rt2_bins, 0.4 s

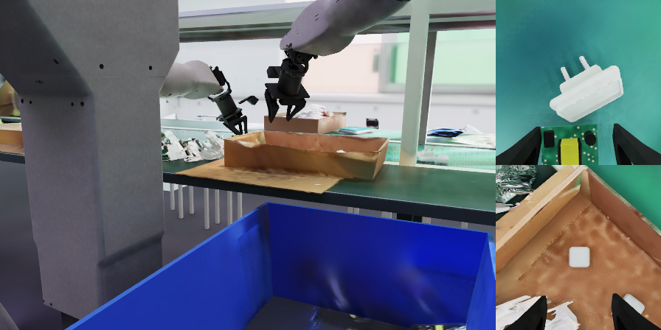R 537 -96 125, 34 41 -85, 77 -64 0, 49. L 743 151 37, 32 -34 -88, -70 -71 1, 56. Camera -496 -616 231, 84 50 -20, 51 -86 0

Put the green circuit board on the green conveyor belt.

0 128 128 128 128 128 128 115 130 128 119 128 128 128 178
